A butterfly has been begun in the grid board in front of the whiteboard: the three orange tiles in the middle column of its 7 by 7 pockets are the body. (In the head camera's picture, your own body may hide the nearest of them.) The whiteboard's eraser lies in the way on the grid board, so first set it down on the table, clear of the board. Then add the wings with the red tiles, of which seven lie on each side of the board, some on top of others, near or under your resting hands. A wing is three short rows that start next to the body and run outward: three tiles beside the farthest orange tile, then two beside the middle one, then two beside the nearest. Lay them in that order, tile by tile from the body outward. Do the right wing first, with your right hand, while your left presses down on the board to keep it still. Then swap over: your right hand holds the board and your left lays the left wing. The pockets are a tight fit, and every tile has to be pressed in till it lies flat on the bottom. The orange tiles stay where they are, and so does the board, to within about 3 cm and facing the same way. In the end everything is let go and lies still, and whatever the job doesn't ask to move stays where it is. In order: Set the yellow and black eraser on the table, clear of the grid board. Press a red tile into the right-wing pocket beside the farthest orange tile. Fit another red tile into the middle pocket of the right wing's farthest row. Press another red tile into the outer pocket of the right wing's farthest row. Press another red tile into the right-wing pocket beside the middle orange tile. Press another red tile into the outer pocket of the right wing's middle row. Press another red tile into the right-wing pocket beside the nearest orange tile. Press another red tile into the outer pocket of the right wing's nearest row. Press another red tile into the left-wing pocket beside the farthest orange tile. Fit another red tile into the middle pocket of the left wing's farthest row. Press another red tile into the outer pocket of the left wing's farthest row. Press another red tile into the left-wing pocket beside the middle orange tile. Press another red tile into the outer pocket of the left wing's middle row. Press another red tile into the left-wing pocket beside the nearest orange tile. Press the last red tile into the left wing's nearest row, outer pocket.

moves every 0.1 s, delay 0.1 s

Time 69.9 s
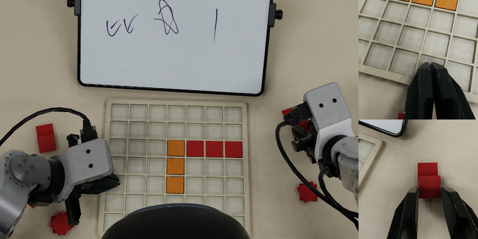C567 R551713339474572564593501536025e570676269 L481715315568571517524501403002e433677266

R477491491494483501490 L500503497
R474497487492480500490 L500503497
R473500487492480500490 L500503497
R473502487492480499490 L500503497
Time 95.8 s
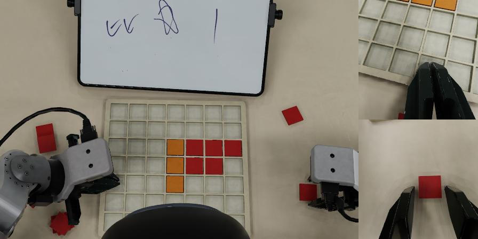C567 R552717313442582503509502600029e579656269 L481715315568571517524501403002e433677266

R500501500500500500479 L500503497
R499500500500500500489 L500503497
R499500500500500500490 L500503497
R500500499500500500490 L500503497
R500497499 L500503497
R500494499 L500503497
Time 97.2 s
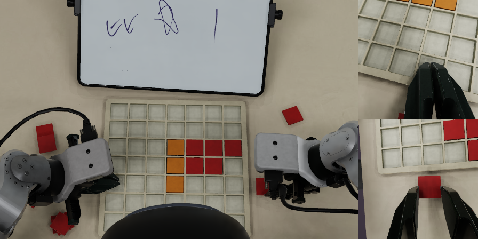C567 R531711314450586496507509599025e574656278 L481715315568571517524501403002e433677266

R462501502497499493490 L500503497
R475501501498500494490 L500503497
R479503501497500494490 L500503497
R480503503498500495490 L500503497
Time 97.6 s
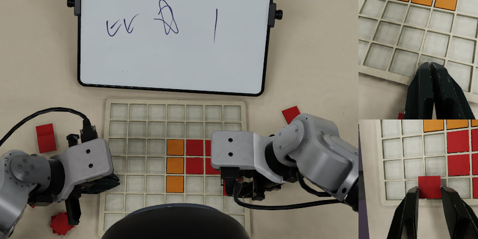C567 R520712313456589492506512599025e568660285 L481715315568571517524501403002e433677266

R478502503499499496490 L500503497
R485502503499501496490 L500503497
R486501504500500497490 L500503497
R488500504 L500503497
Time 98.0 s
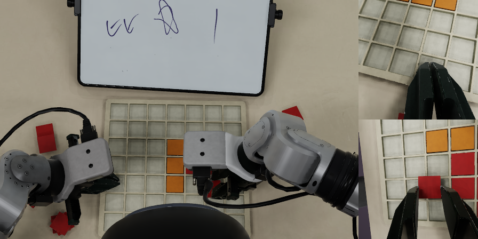C567 R514713313459591490506514599025e563661290 L481715315568571517524501403002e433677266

R491500504501500498490 L500503497
R491499504 L500503497
R492499504501499498490 L500503497
R494501505 L500503497
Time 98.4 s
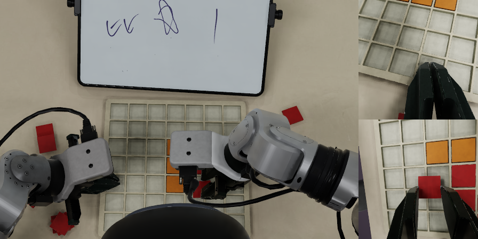C567 R511714314461591489507515599025e559662291 L481715315568571517524501403002e433677266

R495503505 L500503497
R496503505 L500503497
R496500504 L500503497
R497499504 L500503497
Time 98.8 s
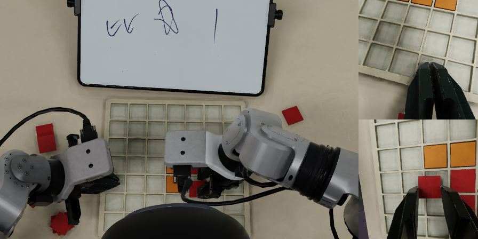C567 R510715314462592489507515599025e558663292 L481715315568571517524501403002e433677266

R497498503 L500503497
R498498503 L500503497
R498498502 L500503497
R498498502 L500503497
R498498502 L500503497
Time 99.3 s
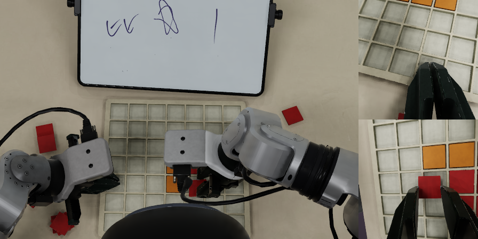C567 R510715314462592489507514599025e558663292 L481715315568571517524501403002e433677266

R498498501 L500503497
R498499501 L500503497
L500503497
L500503497
L500503497
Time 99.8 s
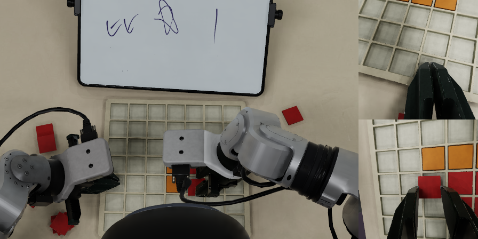C567 R510715315462592490506513599025e558663292 L481715315568571517524501403002e433677266

L500503497
R500500502 L500503497
R501501503 L500503497
R500501504 L500503497
R500501504 L500503497
R500501503 L500503497
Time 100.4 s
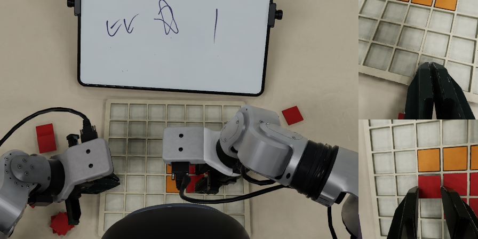C567 R509715316461592490506513599025e557662293 L481715315568571517524501403002e433677266

R500501503 L500503497
R499501503 L500503497
R499501502 L500503497
R500501502 L500503497
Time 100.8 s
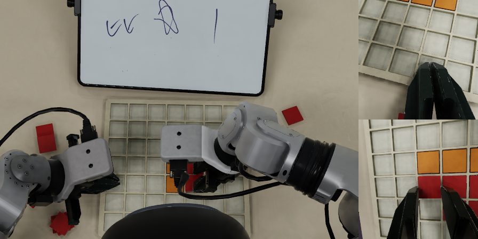C567 R509715316461592489506514599025e557662293 L481715315568571517524501403002e433677266

R500501502 L500503497
R500501502 L500503497
R500501502 L500503497
R500501502 L500503497
L500503497
L500503497
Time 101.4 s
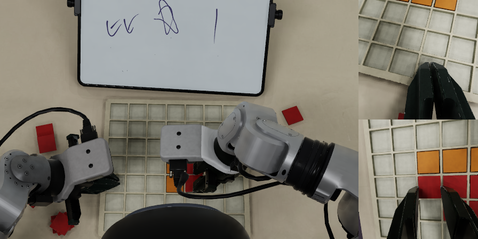C567 R509715316462592489506515599025e556662293 L481715315568571518524501403002e433677266

L500503497
R500500502501501500514 L500503497
R500500501501501500510 L500503496
R500499500500501500505 L500503496
R500499497 L500503497
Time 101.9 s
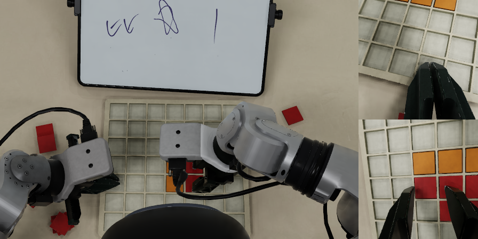C567 R509715318462592492507512599034e556663293 L481715315568571518524501403002e433677266

R500500497 L500503497
R500500497 L500503496
R499495497 L500503496
R500491498 L500503497
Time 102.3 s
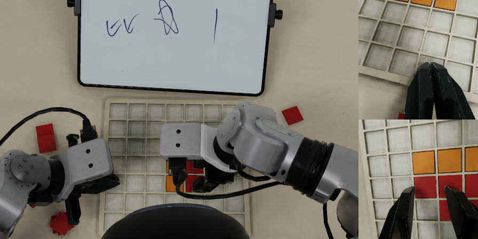C567 R509714317462592491507512599034e556662293 L481715315568571518524501403002e433677266

R501493499 L500503497
R500496500 L500503497
L500503497
L500503496
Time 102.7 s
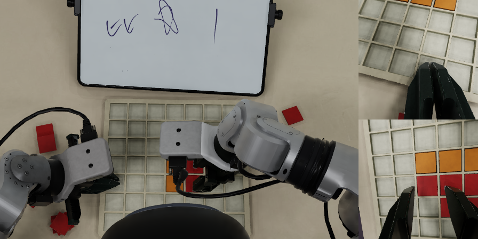C567 R509713317462592491507512599034e556662294 L481715315568571518524501403002e433677266

L500503496
L500503497
L500503497
L500503496
L500503497
R498505498500500500475 L500503497
R496509497500500500475 L500503497
R496511497500500500488 L500503496
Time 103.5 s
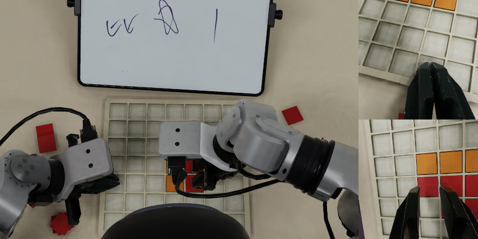C567 R508713316461592490506513599010e556662294 L481715315568571518524501403002e433677266

R499510499 L500503496
R501508499 L500503497
R502507499 L500503497
R501506499 L500503497
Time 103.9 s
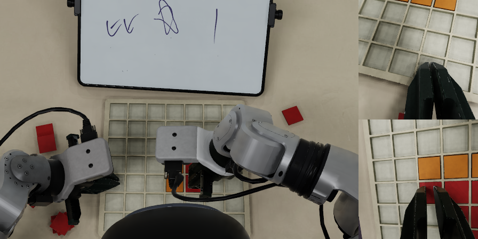C567 R507715316461591490507514599009e556663293 L481715315568571518524501403002e433677266

R501505500 L500503496
R502499500 L500503497
R502493499 L500503497
R506489502500503500500 L500503496
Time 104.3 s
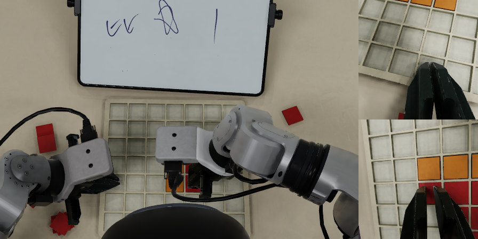C567 R508714317461592491508513599009e556663293 L481715315568571518524501403002e433677266

R508487504501506501500 L500503496
R515490510502513503500 L500503497
R520493513502517503500 L500503497
R524496516503520503508 L500503496
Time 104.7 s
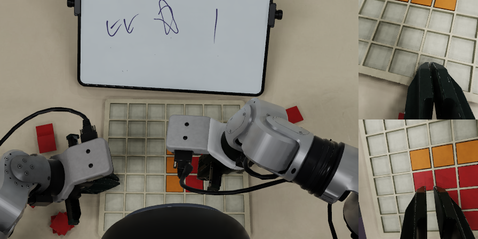C567 R514711320458591499523512597010e560662291 L481715315568571518524501403002e433677266

R524497517503521503508 L500503496
R525498517504521503511 L500503497
R525498517504521503507 L500503497
R527499518504521503509 L500503497
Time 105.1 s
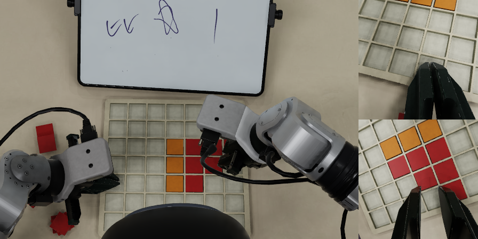C567 R522711325456589512544510589022e564664287 L481715315568571518524501403002e433677266

R527499518504522502507 L500503496
R528499518505522502510 L500503496
R528500517505522501507 L500503497
R527500517505521501509 L500503497
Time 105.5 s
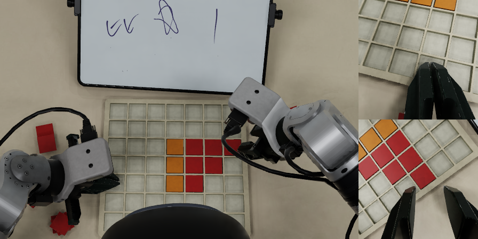C567 R532710332460587529568507573036e566667284 L481715315568571518524501403002e433677266

R528500518505521501506 L500503497
R528502517504521501509 L500503497
R528503515504521500507 L500503496
R519503510503514500500 L500503496
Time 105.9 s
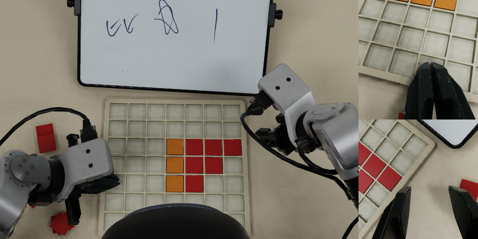C567 R540711338467584543583504555046e566670282 L481715315568571518524501403002e433677266

R517503508502512499500 L500503497
R517504508502511499500 L500503497
R516506507502511499500 L500503496
R515505505502510499500 L500503497
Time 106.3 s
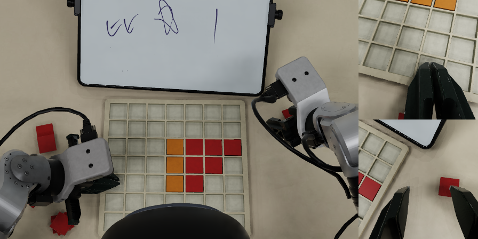C567 R544712341472583548589504545046e565672281 L481715315568571518524501403002e433677266

R512505505502507498500 L500503497
R511506504501506498500e502499498 L500503496
R510508503501505498500 L500503496
R505509501500504499500 L500503497
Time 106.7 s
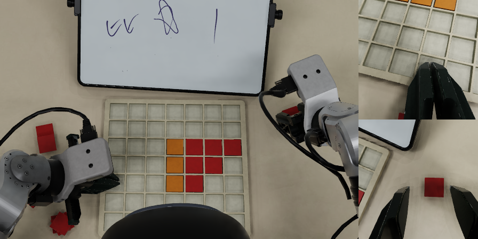C567 R548713343477582552593503537046e565673281 L481715315568571518524501403002e433677266

R505508502501503499500 L500503497
R504507500 L500503497
R504504500 L500503496
R502503499 L500503496
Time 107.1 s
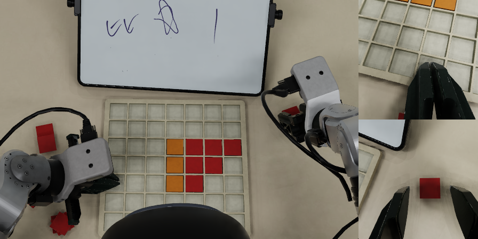C567 R549714344478582553594503534046e565673280 L481715315568571518524501403002e433677266

R501503498 L500503497
R501502499 L500503497
R501502499 L500503497
R501502499 L500503497
R501502499 L500503496
L500503497
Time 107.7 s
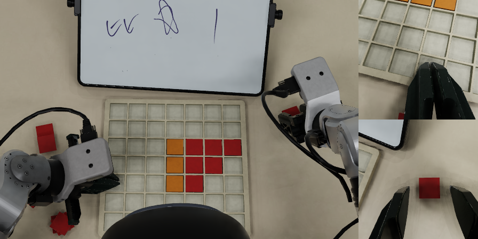C567 R549715343478582553594503534046e565673280 L481715315568571518524501403002e433677266

L500503497
L500503496
L500503496
R500503500500501499493 L500503497
R500507500500501500493 L500503497
R499507500500501500493 L500503496
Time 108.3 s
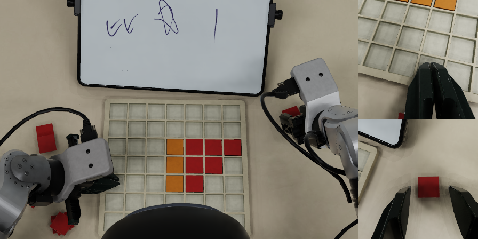C567 R549716343480582554594501534039e564674280 L481715315568571518524501403002e433677266

R499505500 L500503497
R499503500499500500495 L500503497
L500503496
L500503497
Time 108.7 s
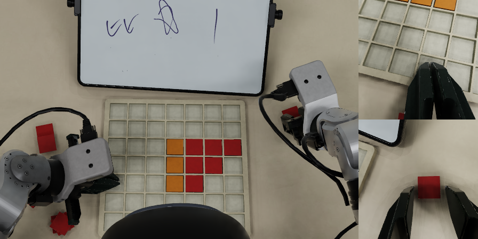C567 R550717343480582553594501534034e564674280 L481715315568571518524501403002e433677266

L500503497
L500503496
L500503497
R500500500500500501480 L500503497
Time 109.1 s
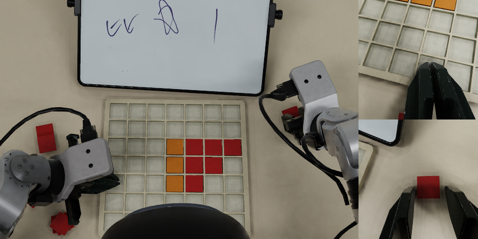C567 R550717343480582553594501533029e564674280 L481715315568571518524501403002e433677266

R499500500500500501480 L500503496
R499500499500500500489 L500503496
R500500499500500500490 L500503497
R499500499500500500490 L500503497
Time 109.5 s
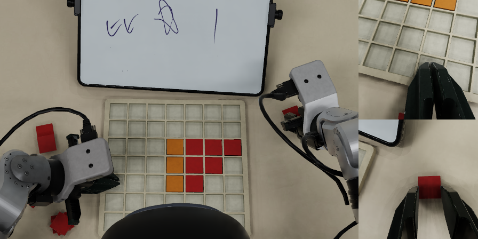C567 R549717343480582553594501534024e564674280 L481715315568571518524501403002e433677266

R500496500 L500503497
R500493500 L500503497
R497488497499497500490 L500503497
R494482495499493501490 L500503496
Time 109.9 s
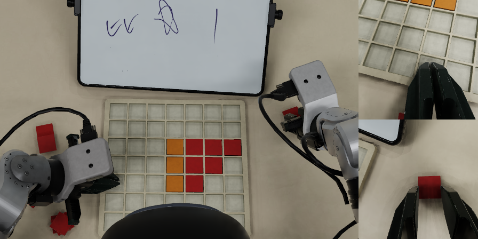C567 R549716343480583552594501534024e565673280 L481715315568571518524501403002e433677266

R486484490498486501490 L500503496
R479490484496480501490 L500503497
R476495481495477500490 L500503497
R476497481495477500490 L500503496
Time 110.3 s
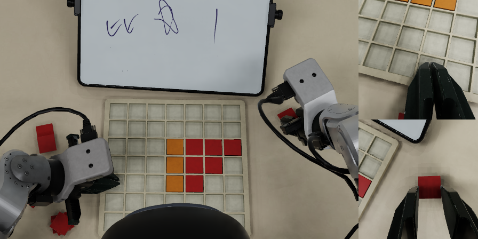C567 R545711338470585544585503552024e567669281 L481715315568571518524501403002e433677266

R475498481495477500490 L500503497
R477499481495477500490 L500503497
R478500481496477499490 L500503497
R480501481496477498490 L500503497
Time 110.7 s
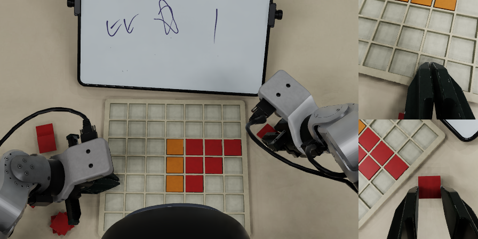C567 R535710331459587527565507576024e569664282 L481715315568571518524501403002e433677266

R479501481496477498490 L500503496
R481502482496478497490 L500503497
R481502481496478497490 L500503497
R481503481497478496490 L500503497
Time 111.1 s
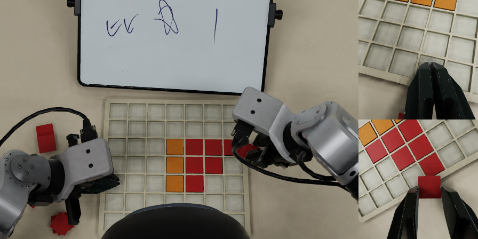C567 R528711325456589512545510589024e568662284 L481715315568571518524501403002e433677266

R481504481497478496490 L500503496
R483504483497479497490 L500503497
R488503488498485498490 L500503497
R491504491499488498490 L500503496
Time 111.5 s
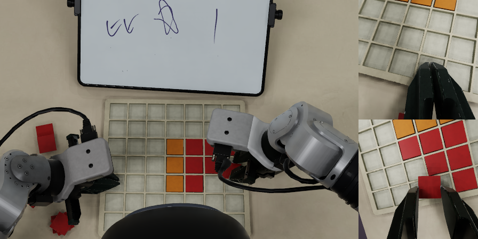C567 R522712318458591497520512597024e566660287 L481715315568571518524501403002e433677266

R491503493499490498490 L500503496
R492503494500490498490 L500503497
R493502495500492499490 L500503497
R494502496500493499490 L500503496
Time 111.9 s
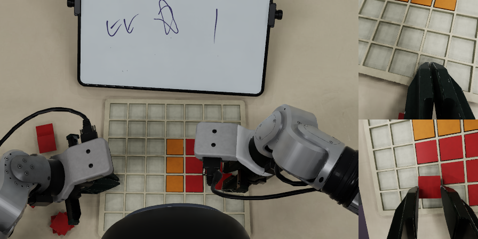C567 R519713315460591491510513599024e565660288 L481715315568571518524501403002e433677266

R495501498500495499490 L500503497
R496503501500497499490 L500503497
R496505503 L500503496
R498504504 L500503497
